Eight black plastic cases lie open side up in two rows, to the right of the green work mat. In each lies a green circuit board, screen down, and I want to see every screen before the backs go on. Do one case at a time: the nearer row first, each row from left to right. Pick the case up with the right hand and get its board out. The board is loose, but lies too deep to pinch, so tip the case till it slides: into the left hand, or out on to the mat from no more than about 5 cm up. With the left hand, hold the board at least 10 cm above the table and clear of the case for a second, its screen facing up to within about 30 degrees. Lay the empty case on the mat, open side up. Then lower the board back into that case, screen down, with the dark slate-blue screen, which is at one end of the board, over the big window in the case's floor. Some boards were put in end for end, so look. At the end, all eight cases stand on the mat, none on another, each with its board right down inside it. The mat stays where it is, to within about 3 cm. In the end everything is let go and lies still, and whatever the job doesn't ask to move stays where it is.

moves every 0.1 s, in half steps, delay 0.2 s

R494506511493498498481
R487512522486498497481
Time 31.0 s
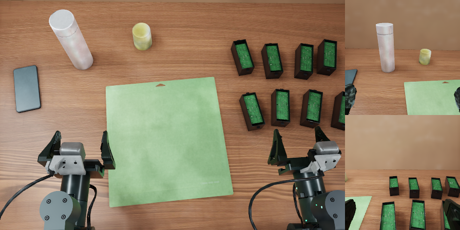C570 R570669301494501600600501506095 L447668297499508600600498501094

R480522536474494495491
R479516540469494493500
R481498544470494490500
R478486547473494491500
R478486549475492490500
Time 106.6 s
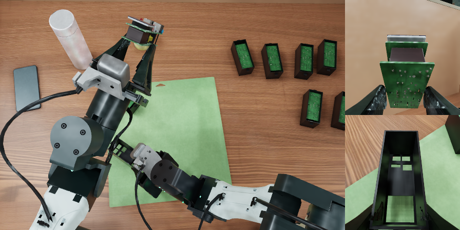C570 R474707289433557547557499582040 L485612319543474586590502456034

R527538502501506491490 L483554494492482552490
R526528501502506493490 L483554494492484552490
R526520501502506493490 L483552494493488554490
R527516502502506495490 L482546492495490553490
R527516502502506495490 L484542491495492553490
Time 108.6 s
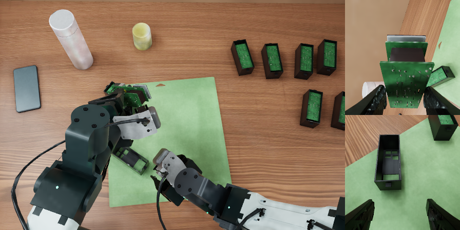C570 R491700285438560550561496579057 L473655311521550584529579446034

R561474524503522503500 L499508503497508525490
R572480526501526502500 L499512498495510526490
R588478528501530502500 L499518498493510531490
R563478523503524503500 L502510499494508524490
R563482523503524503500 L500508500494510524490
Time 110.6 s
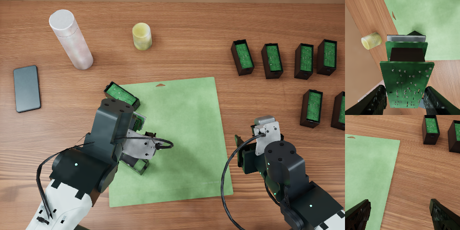C570 R547688304482558579597497525065 L469673306502575566468563429034

R545486517502510499507 L501516497493514522490
R556482523502514499507 L500522496492516524490
R571478533504520500500 L499534492487516528490
R547474527504510500500 L496532491488512524490
R545470532507510502500 L496540484490508519490
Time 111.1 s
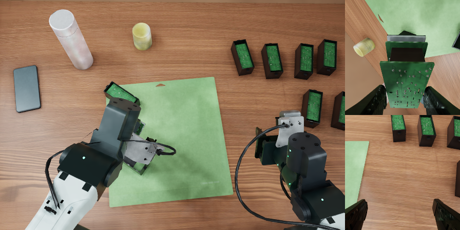C570 R564689308498560580600496505071 L468677305497580561452552429034

R554464539509514501500 L498546479492506514490
R569464544508518499500 L498560473492506514490
R548466535508512499500 L498548477494504511490
R550468534508512499500 L499538475492502512490
R559470537508514499500 L500532472490500513490
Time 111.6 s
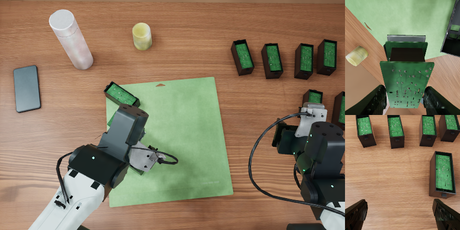C570 R577689312510561579599496491071 L469683303494582558445546430034

R574466546510520498500 L502536467488498513490
R551468536508512499500 L497536471487494511490
R552476535508506499500 L494534474489494511490
R558478538508502499500 L493530477491494510490
R558484540507500497500 L493530477489494511490
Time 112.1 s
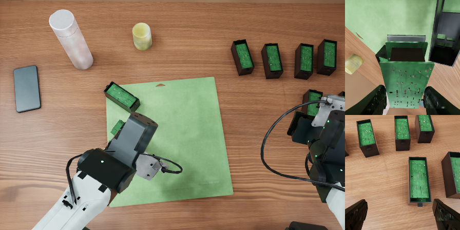C570 R590690317521561576597496476071 L470688299492584554441540430034

R539480534507496497500 L494528479491494510490
R518490525507492497500 L493526481493494509490
R506496521507492497500 L493522483494496507490
R499506515506492498500 L491522482493496509490
R498514507502494499500 L491522482493496509490
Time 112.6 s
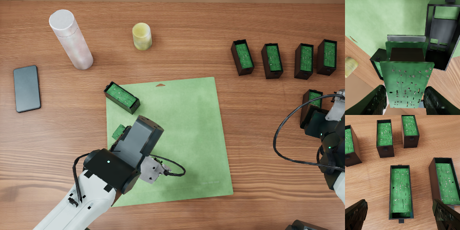C570 R600691322525560576596497471071 L471690297489585552441536428034

R496520500 L492522484493496509490
R497518497 L490520487494496507490
R497518497 L491518488494498507490
R497518497 L491518488494498507490
R497522497 L491518488494498507490
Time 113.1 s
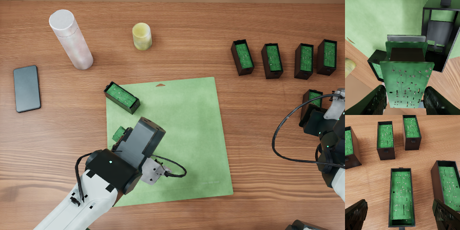C570 R600693323524559577596497472071 L471691296488585551441535427034

R496520495 L491518488494498507490
R497514497 L492514490496498506490
R497506497 L495508493
R499504498 L499504496
R497502497
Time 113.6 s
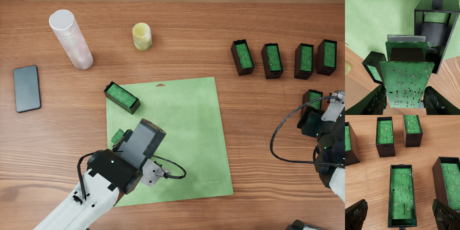C570 R600696323524559577596497472071 L470692294486586549441532426034

R497502497
hold
hold
hold
hold
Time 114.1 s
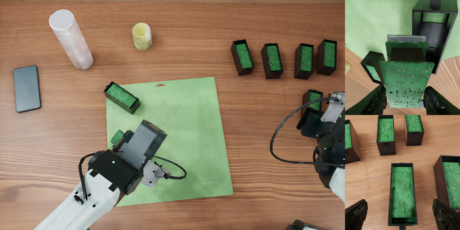C570 R600697323523559577596497474071 L470693294485586548441532426034

L499504496498498501490
L497510493497496503490
L496512491495494504490
L496514491495492504490
L498510494499494503490
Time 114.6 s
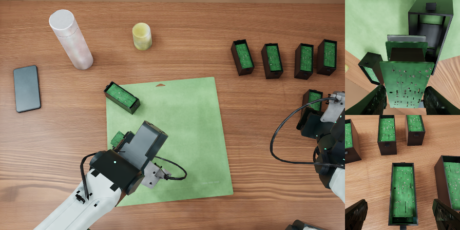C570 R600697323523559577597497474071 L470694293483587547441529425034

L499508496499494503490
L498510494497492503490
L496510495497492503490
L499508498499494503490
L499506498501494502490
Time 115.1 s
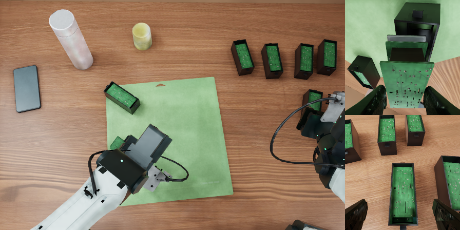C570 R600697323523559577597497474071 L469697291479588543443525422034

L500504500
hold
hold
hold
hold
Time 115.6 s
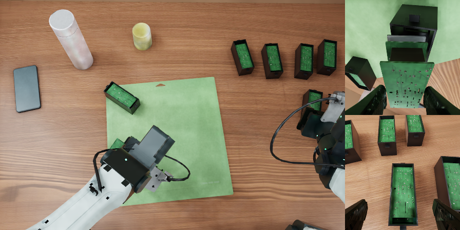C570 R600697323523559578597497474071 L469698291477588542445523420034

L502500495
L505502490497500499490
L503502490
L503502490
L505502485497498499490
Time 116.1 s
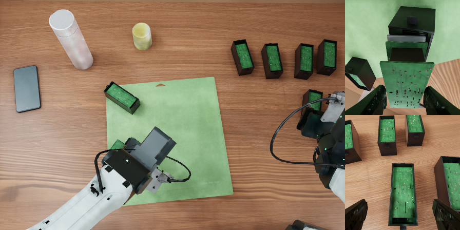C570 R600697323523559578597497474071 L469698290476588542445523420034

L505502485
L505500490
L502506495497498499490
L501512497494498500490
L499514498494498500490
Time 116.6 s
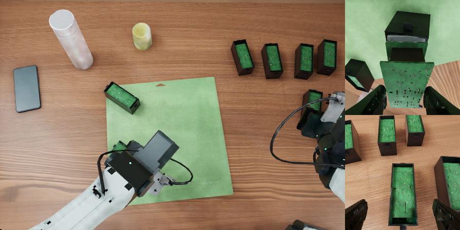C570 R600697323523559578597497474071 L470699288476588541445522419034

L501514502489498500490
L502512506485498499490
L505512509482500498490
L509506518483500496490
L510504520483500496490
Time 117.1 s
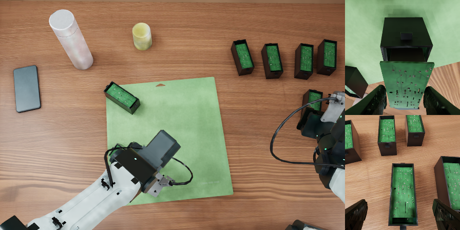C570 R600697323523559578597497474071 L469702287472589536446516418034

L510506520483502494490
L510502515487502494490
L508502514486502492490
L508504516486502492490
L509506518484502493490
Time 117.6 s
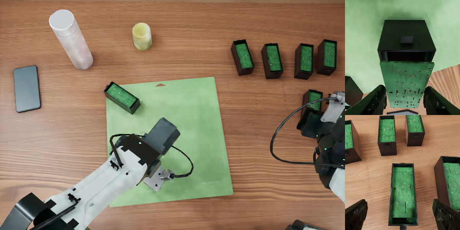C570 R600697323523559578597497474071 L469705289470592525447506416034

L510502513489502494490
L509498512493502492490
L508496510497502493490
L508496510497502493490
L508496510498502494490
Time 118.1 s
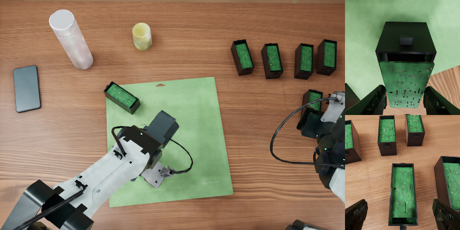C570 R600697323523559578597497474071 L469706290470593519447500415034

L508496510498502494490
L507496508
L505496507
L504498505
hold
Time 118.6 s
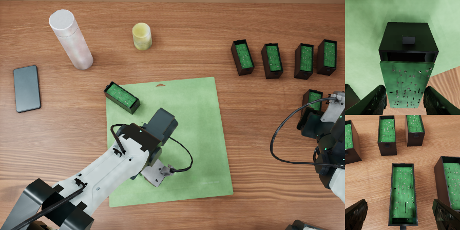C570 R600697323523559578597497474071 L469706291472594518446500416034

hold
hold
R503514501 L501498502502498499515
R504528500 L501498502502498499515
R503556497 L500500500502498499510
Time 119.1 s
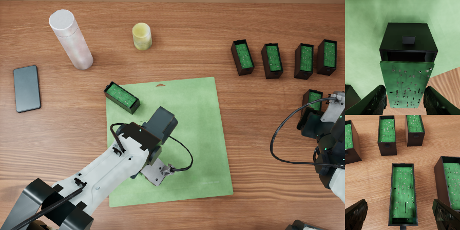C570 R600696323523558578597497474071 L470706291473595518446501416036

R497580493493498503500
R495582491491496504500 L497492497
R493576492491496504500 L497482497
R492560495493496503500 L497468499
R492548495493496503500 L502458506
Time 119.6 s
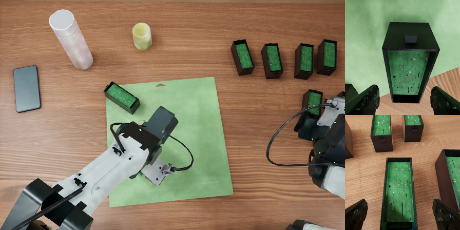C570 R601704324525556579596496473071 L470705291473595518446501416047

R492540495493496503500 L503458507505500496500
R492530495494496502500 L505466507505500496500
R493526494494496502500 L501472504
R493522494494496502500 L503474501
R492522497494496502500 L503474501
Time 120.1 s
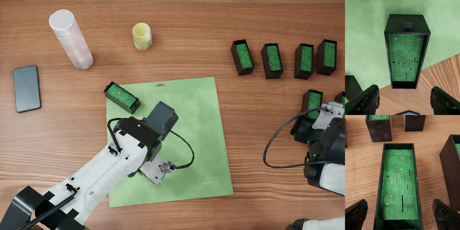C570 R601710323524556579596497473071 L470700291472595517446499416047

R492522497494496502500 L503474503
R492522497494496502500 L503472503
R492520497496496501500 L503476503
R492518497496496501500 L503482503
R492518497494496502500 L501488502
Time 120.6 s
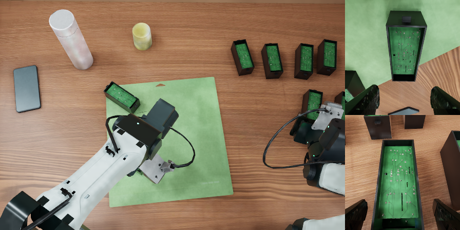C570 R601712323524557579596497473071 L470697291472595517446499416047

R492516497494496502500 L500490500
R492516497494496502500 L500490500
R493512498496496501500 L500492500
R496508500
R497504499
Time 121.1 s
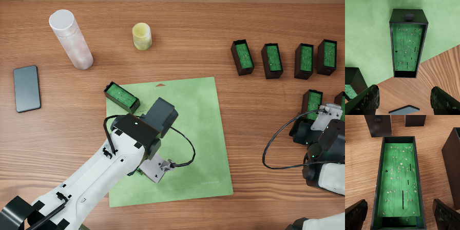C570 R601713323524557578596497473071 L470695291473595518446501416047

hold
hold
hold
hold
R500500500498500501460 L503486501504496499460
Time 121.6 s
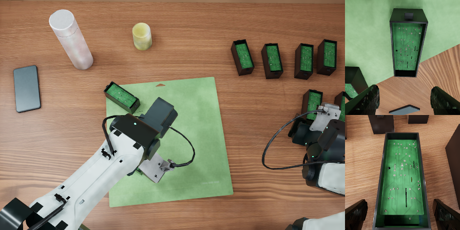C570 R600714323522558578597497475071 L470694291473595518446501416048

R500500500498500501460 L505474502506494498460
R501500502500500500480 L510460505516484492483
R501498502502500499490 L516456507525472488500
R501490502500500500491 L517458506530464484500
R501484502500500500491 L518462508531462481500
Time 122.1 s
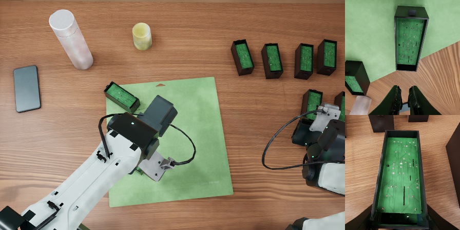C570 R600714323522559578597497475040 L470690292475595521449506414005

R500466504 L520464507533460481500
R498450507 L520466507533460479500
R493426516510496494490 L521466511533458479500
R490406525520494490490 L522468513532458477500
R487392537531486481490 L523468515531458475500
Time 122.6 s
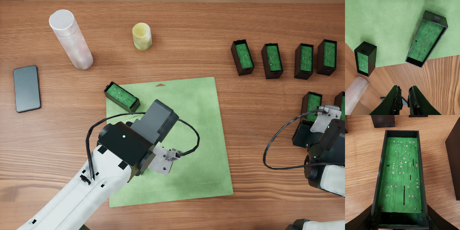C570 R599713320521562575597497475040 L473683292481593532469525408005

R481392540536480477490 L525466516532458472500
R473402536536476475490 L525464516531458471500
R467410530536474475490 L525464516531458471500
R457420523534472476490 L525464516531458469500
R453428518531472475490 L527464515530458467500
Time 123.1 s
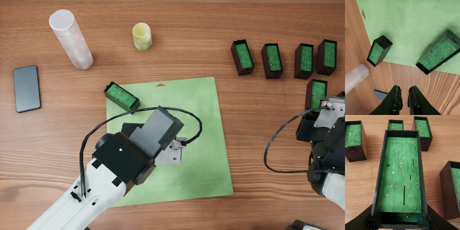C570 R597699323520551584598492481040 L478676294487589544496544410005

R451430517531470475490 L527464515529460465500
R451428517531470475490 L527466515529460463500
R448430516531470475490 L525466516527460464500
R444430517531472475490 L525468514524462463500
R442432516532472477490 L525468516524462463500
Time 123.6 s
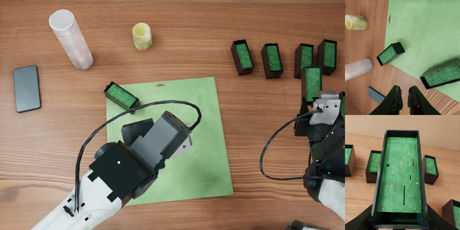C570 R591687327512531594598479495040 L483670297494582557526556422005

R444436515530472478490 L527466515525462460500
R443444514527472476490 L527468515525464458500
R441450514527472476490 L525468514523464459500
R440448517527472476490 L522470513520464458500
R440448517527472476490 L522474513520466458500
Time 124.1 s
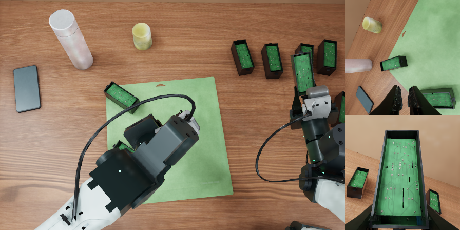C570 R580673331497509600593464506040 L489663300502573569558555440005

R441442519529472476490 L522474513519466456500
R441432521534472476490 L521476511517468457500
R440426523536472475490 L521482509516468457500
R438424524536472475490 L521484509516470457500
R438426522536472475490 L519488510513470456500
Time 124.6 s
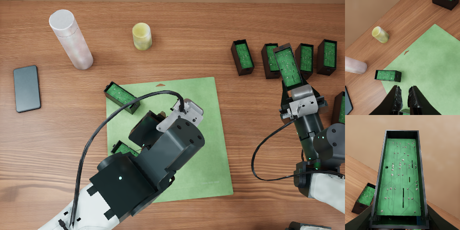C570 R570667333481496598585449515040 L495656303508562578581541458005

R437426520536472475490 L517492511511472457500
R437428520536472477490 L516494509511472457500
R438426518538472477490 L518496508510474455500
R438428518536472477490 L518498508509474456500
R437430516536472477490 L518500508507476457500
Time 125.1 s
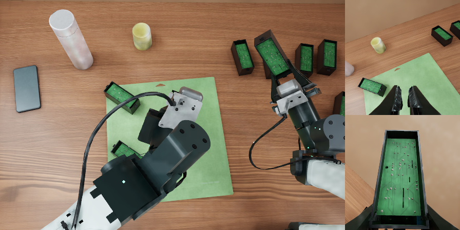C570 R560658337463483591574435518040 L500649306514550585595516475005

R437428514538472477490 L521502509507478457500
R436430512536472477490 L521508511505478457500
R438432511536472477490 L521512511503480458500
R437430509536472477490 L521514511502480456500
R439432509536472477490 L522514513502482456500
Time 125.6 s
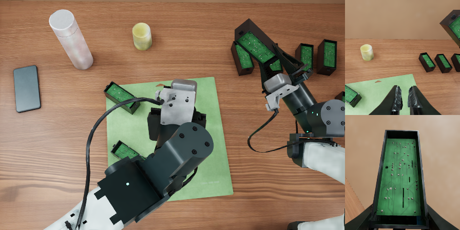C570 R549649340444474579560422516040 L505642309518537591598485486005

R439432509536474477490 L524516512502482456500
R439436509534474478490 L524518512500484457500
R441438508534474478490 L522520513500486457500
R438428507533474479490 L522518513500486455500
R436420506533476481490 L522520513498488456500
